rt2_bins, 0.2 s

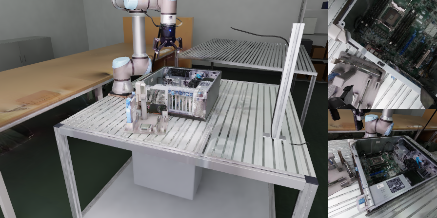R 421 -225 323, -4 2 -100, 81 58 -2, 90. Camera 851 -1372 570, -33 85 -40, 93 37 0

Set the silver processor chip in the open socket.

0 128 108 119 126 128 83 0
